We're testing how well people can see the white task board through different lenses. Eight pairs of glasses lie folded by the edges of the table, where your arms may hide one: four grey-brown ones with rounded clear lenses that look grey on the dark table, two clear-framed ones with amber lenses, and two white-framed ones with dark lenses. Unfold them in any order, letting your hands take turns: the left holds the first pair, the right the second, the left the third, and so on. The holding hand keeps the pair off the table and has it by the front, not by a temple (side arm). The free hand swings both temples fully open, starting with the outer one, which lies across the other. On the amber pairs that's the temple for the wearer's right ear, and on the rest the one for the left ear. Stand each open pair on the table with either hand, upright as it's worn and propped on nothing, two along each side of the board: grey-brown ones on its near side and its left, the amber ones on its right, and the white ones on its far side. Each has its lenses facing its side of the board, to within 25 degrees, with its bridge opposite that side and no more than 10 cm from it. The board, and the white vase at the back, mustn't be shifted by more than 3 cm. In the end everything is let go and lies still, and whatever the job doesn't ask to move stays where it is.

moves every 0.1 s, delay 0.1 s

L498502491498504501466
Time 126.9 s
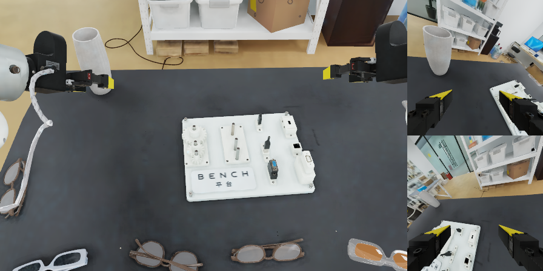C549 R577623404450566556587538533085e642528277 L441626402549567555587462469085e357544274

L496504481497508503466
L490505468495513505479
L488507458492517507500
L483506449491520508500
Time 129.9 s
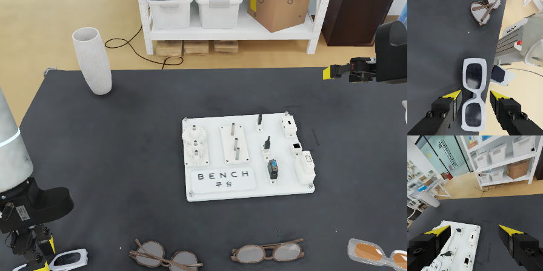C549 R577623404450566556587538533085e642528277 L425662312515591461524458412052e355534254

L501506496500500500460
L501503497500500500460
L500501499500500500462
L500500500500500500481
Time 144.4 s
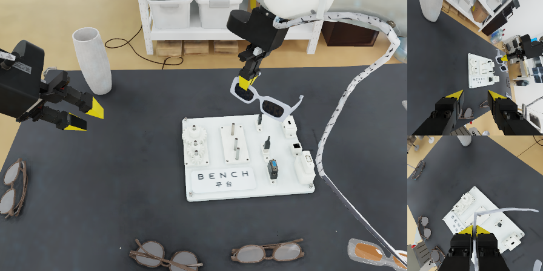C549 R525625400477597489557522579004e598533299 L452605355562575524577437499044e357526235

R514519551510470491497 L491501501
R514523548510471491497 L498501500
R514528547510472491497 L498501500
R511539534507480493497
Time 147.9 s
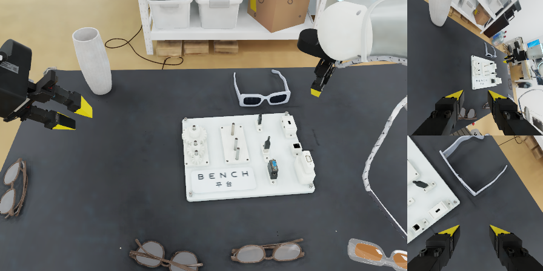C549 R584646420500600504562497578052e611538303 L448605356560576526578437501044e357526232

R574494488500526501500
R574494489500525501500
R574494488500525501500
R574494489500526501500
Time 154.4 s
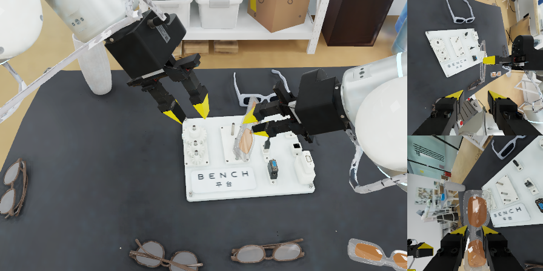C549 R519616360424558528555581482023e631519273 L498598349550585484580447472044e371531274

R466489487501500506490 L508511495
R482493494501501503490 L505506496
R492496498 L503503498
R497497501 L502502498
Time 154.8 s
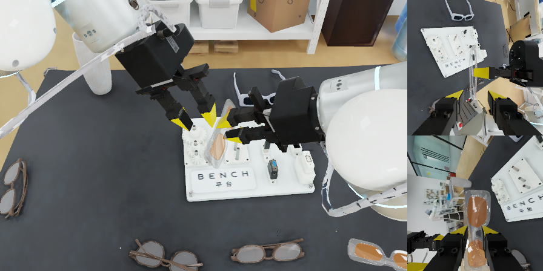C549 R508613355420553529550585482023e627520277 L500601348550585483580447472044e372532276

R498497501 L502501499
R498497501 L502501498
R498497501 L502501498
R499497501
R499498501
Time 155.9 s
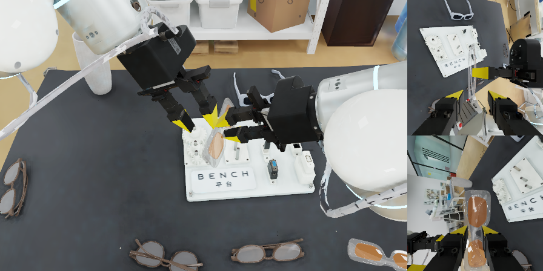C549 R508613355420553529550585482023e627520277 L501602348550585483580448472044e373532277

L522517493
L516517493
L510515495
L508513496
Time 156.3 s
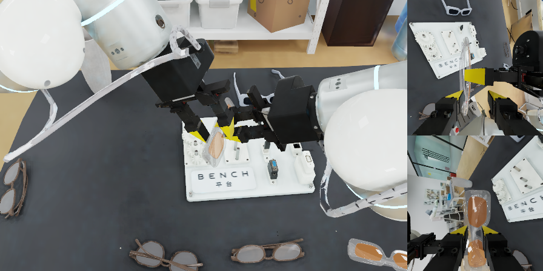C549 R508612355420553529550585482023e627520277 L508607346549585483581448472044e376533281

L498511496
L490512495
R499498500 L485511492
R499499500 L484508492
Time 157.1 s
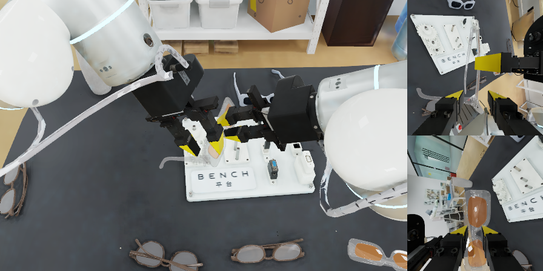C549 R508612355420553529550585482023e627520277 L503611343549586482581448472044e373533279

L515500517
L510511505
L493515489
L479515479
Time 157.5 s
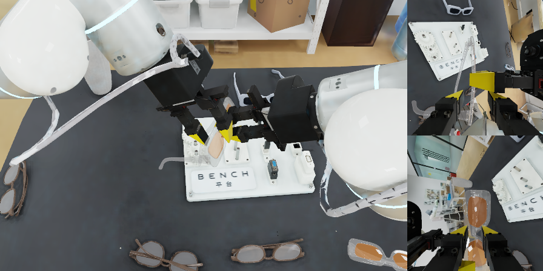C549 R508612356420553529550585482023e627520277 L507612346549585483580448471044e375534281

L478510481
L483505487
L488493496
L488483503
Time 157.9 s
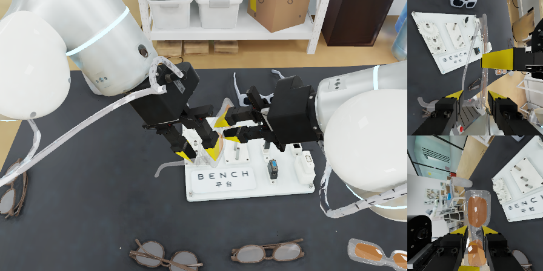C549 R507612355420553529550585483023e627520277 L500614341549586483581448472044e371533277

R502500503 L492474518
R502500503 L497469531
L511473551
L522481564
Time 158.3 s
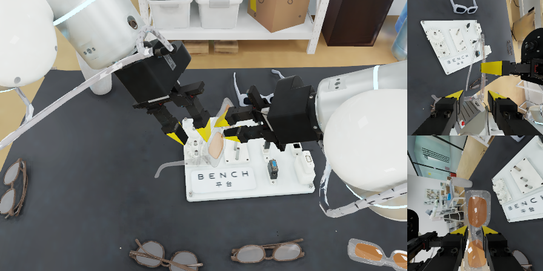C549 R508612355420553529550585482023e627520277 L498606348548586482581448472044e373533278

L526490555
L524493543
L514495522
L506497510
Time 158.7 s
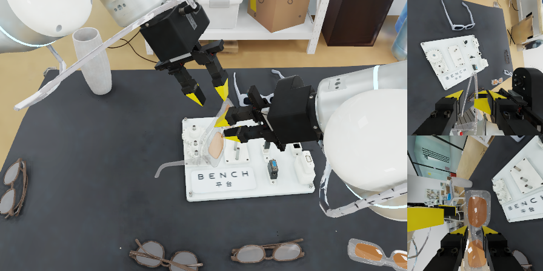C549 R508612355420553529550585482023e627520277 L507602367549585482581448472044e382537290

L500498502
hold
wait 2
L509504497500499498500
L518509493500498496500
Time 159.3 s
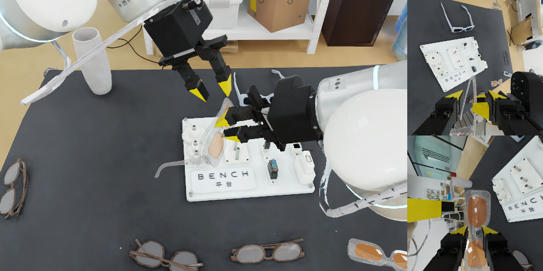C549 R508612355420553529550585482023e627520277 L508602368549585483581448472044e383538291

L518516489
L513521489
L509518494
L507516496
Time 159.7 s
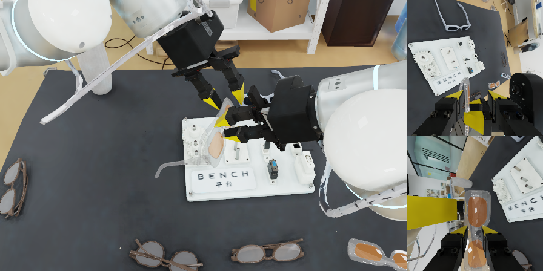C549 R508612355420553529550585482023e627520277 L514606365552584484579445473044e384539293

L500513501
L494512506
L492511511
L493511513
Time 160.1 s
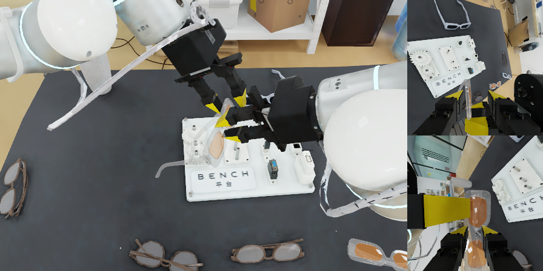C549 R508613356420553529550585482023e627520277 L514609366552584484579445472044e384541294

L493503511
L491495508
L494491493
L498490478
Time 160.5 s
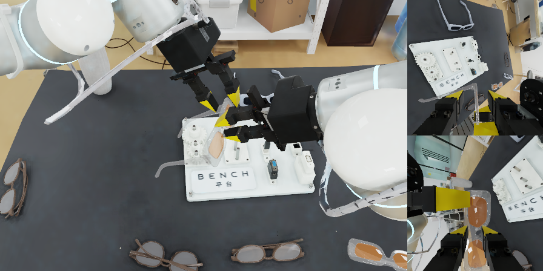C549 R508612356420553529550585482023e627520277 L512610369552584483579445473044e384541295

L503502478
L506511488
L500516508
L494517522
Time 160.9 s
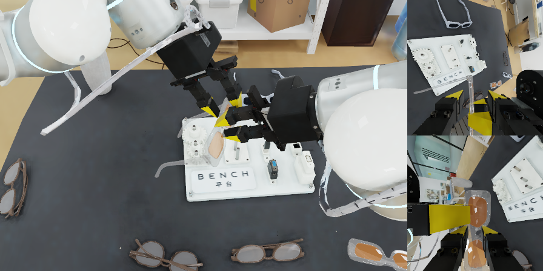C549 R508612356420553529550585482023e627520277 L513610364552584484579445472044e383540293

L493512526
L496507521
L493494510
L488484504
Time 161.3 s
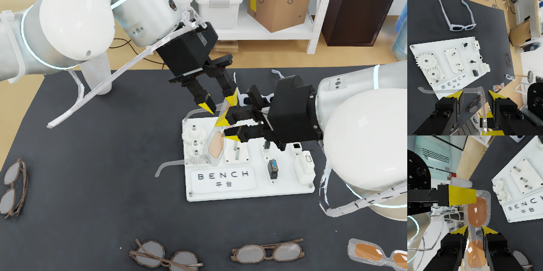C549 R508612356420553530549585482023e627520277 L511614371552584483579445473044e384542296

L485476499
L487473495
L495475491
L502478490
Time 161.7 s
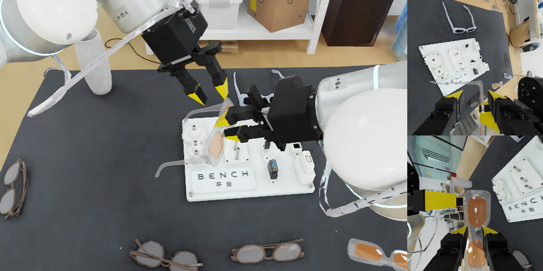C549 R508612356420553530550585482023e627520277 L506605370552584483580445474044e382540292

L504487493
L503494497
hold
hold
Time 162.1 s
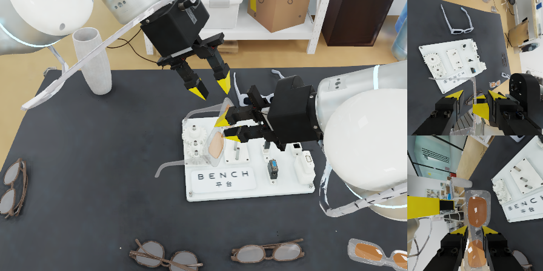C549 R508612356420553529550585482023e627520277 L507602368552584484579445473044e382538290

hold
L503507495498498500482
L506516491496496500482
L508521490496498500483
L508521492497499500493
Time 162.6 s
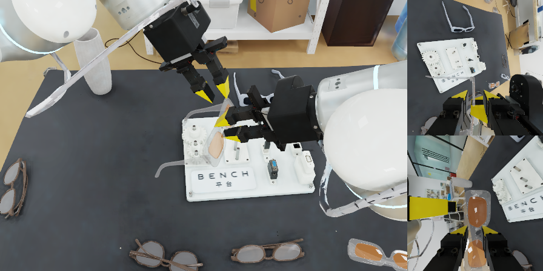C549 R508612356420553529550585482023e627520277 L509604367553583483580445477026e382538291

L507517495
L506515495
L504510497500500500488
L501507498500500500488
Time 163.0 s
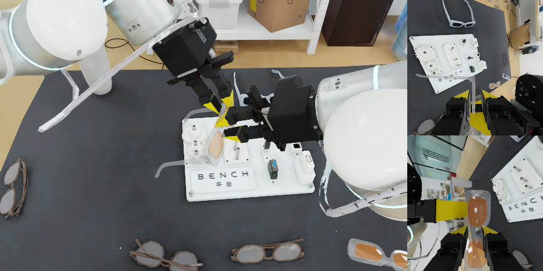C549 R508612356420553529550585482023e627520277 L512609365553583483580444479018e383539292

L499504500500500500485
L500502500499500500491
hold
hold
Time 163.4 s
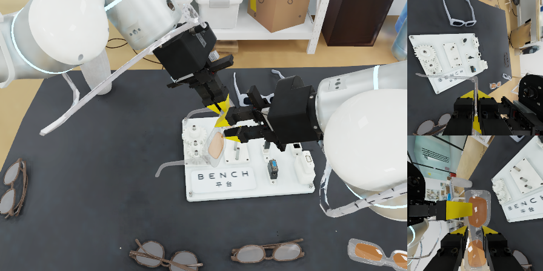C549 R508612355420553529550585482023e627520277 L512611365553583482580444479004e383540293

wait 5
R500500500500500500522
R500500500500500500522
R500500500500500500518
hold
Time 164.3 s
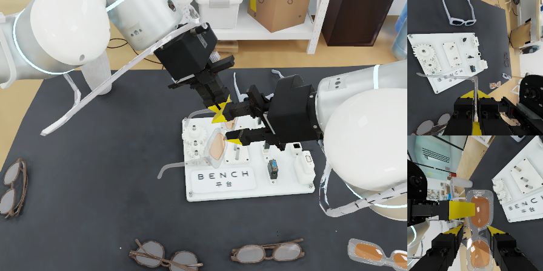C549 R508612356420553529549585482042e627520277 L512611365553583482580444479004e383540293

hold
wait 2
R511494497
R521487493
R537481493501500499500 L505502499503507500497
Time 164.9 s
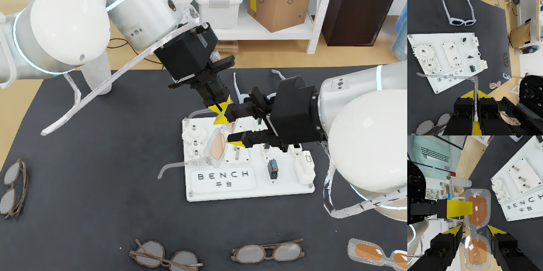C549 R510612354420553529550585482043e629520274 L512611365553583482580444479004e383540294

R546480493 L511504498505514500497
R560486499502499497500 L522507498507522499497
R569493503502498495500 L530509497508528499497
R575497507502500495500 L534510498509531499497
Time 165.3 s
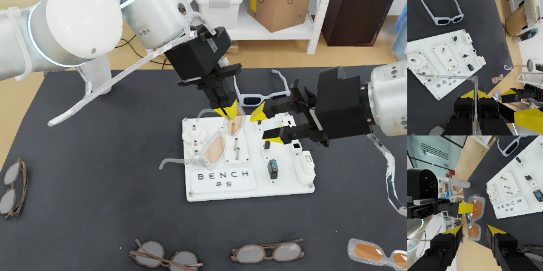C549 R527606351422557526555582486043e644520260 L516613363548584476572446455004e388543298

R575498507502500495500 L537509499510532498497
R574499506501500495500 L538508499510532498497
R574497507501500495500 L538509498510532499497
R574497507502500496500 L538509498510533499497
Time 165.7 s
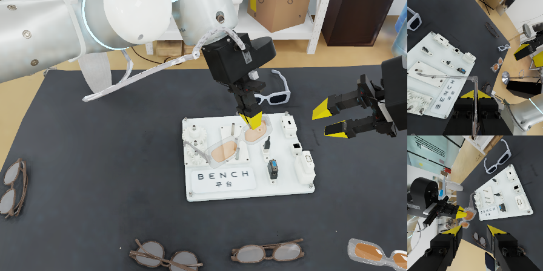C549 R554606353427564525564576491043e663528244 L527618362536587468541454421004e403549308

R574496508502500496500 L538509498510533498497
R575495508502500496500 L539509499510532498497
R575493510503500496500 L538510498511532499497
R575494510503501496500 L539510497511532499497
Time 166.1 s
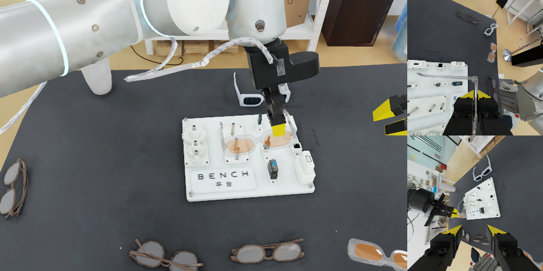C549 R585607353433570523572570496043e676540228 L540623361520592467490469406004e424555313

R575494510503501495500 L539509495510532499497
R570495509503500495500 L538510495510532499497
R566494509503500496500 L538511496510532499497
R550495507502501497500 L538511495510532499497
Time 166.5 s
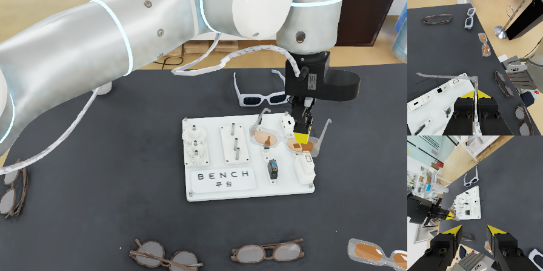C549 R610606355438575523577564501043e680546220 L552627360507596474446482418004e443558312

R536496506 L537511494511532499497
R518498503 L536511493511532499497
R508499502 L536511493510533499497
R503499501 L535517493510532499497
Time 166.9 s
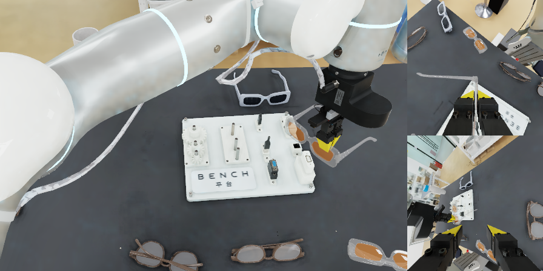C549 R619605356439575525578563500043e680548218 L563631359501599486416493445004e456560309

L535522493510531499497
L526535492507524500497
L519545493505516501497
L507551495502509501497
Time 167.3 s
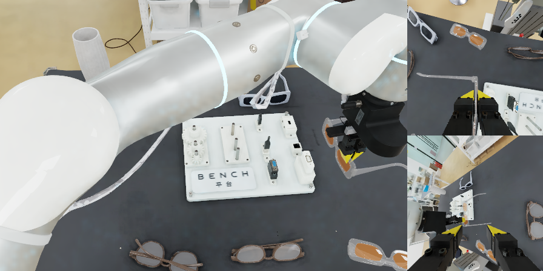C549 R619605357439575525578563500043e680548218 L575640358500600499402500481004e465563306

L501553496500504501497
L497541498
L497529498
L499518498
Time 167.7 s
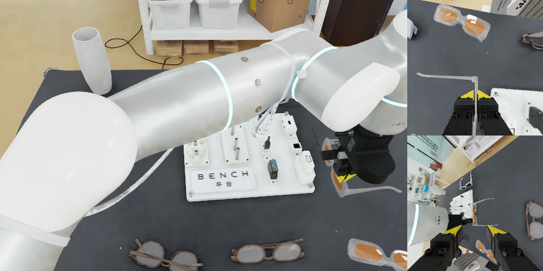C549 R620605357439575525578563500043e680548217 L576656357500600500401500486004e467569308

L500514499
L499510499
L499505499
L499502500
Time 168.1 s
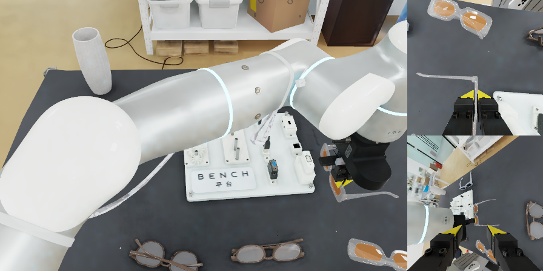C549 R620605357439575525578563500043e680548217 L576660357499600500401499486004e467571308

hold
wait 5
R500500499500499499500 L500500500500500500516
L500500500500500500516
L500488500500500500513
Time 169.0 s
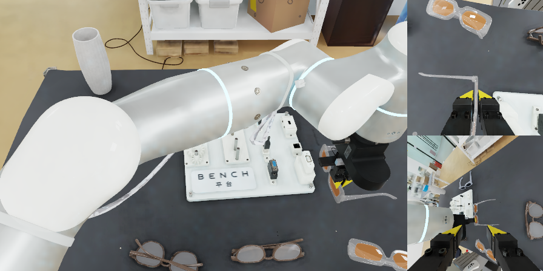C549 R620605356439576524578562501043e680548217 L576661357499600500401499487012e467571308

L501476500
L495466496500494500507
L490462492499489501506
L474472484497481502500
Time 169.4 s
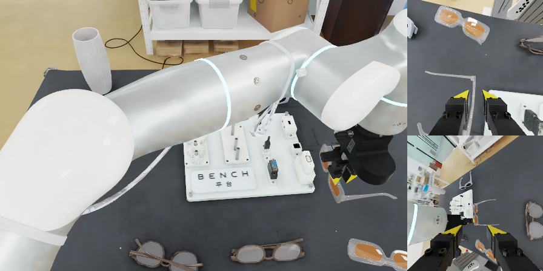C549 R620605356439576524578562501043e680548217 L574653355498600498402498480024e465567308

L465481478497473503500
L454488474496471504500
L451489473495470505500
L450488473494470504500
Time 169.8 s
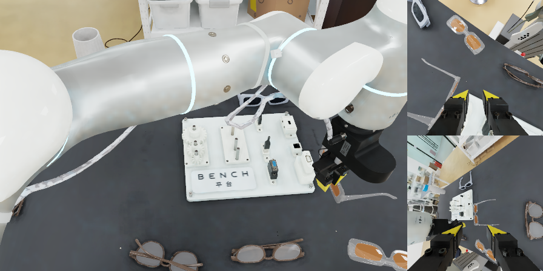C549 R620605356439576524578562501043e680548217 L559646344496599491422491438025e450555308

L450488473494470504500
L449489473495469504500
L450489472495469505500
L450489471494469505500
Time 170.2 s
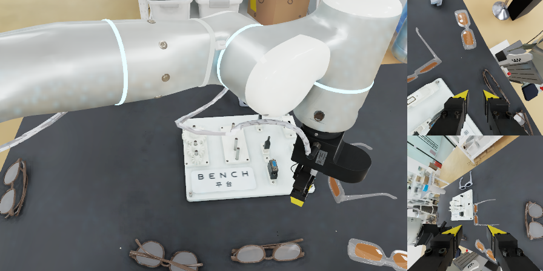C549 R620605356439576524578562501043e680548217 L544642335496598482454483413025e434546307

L450490471494469504500
L456502473496475503500
L463515474496480503500
L477522478497490502500
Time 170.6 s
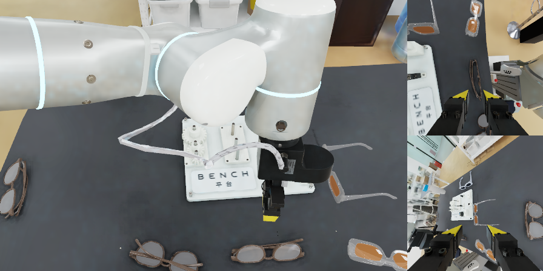C549 R620605356439576524578562501043e680548217 L529640325501597476493476403025e417539302

L488523486498497501500
L496513493
L499505496
hold
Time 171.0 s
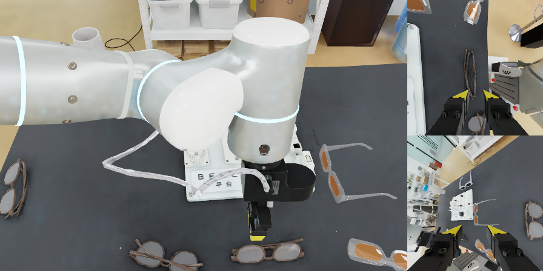C549 R620605356439576524578562501043e680548217 L524647321501596474500474404025e412539302

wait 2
L500510498500499500500
L500521496
L497526493499499501500
L497524493
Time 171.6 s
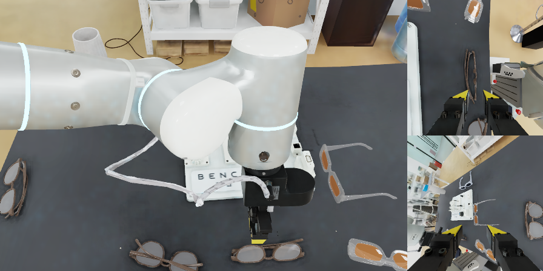C549 R620605356439576524578562501043e680548217 L525651320502597474501474403025e413540303

L498518495
L499514495
L499512496
L499511497
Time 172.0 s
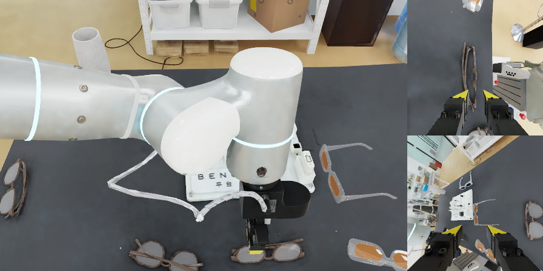C549 R620605356439576524578562501043e680548217 L525658318502596474501474404025e414543305

L499507498500499501475
L499503499500499501475
L499500500500500500488
hold
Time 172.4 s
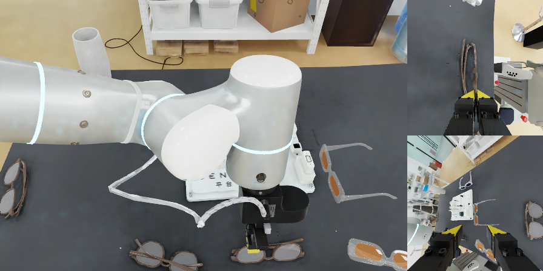C549 R620605356439576524578562501043e680548218 L524660318501596474502474404003e414543306

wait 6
R492499499498501502500 L500487500
R485497499496501503500 L500474500
R473495498493502506500 L502461503497497498498
R465493497491502508500 L502455505495494497498
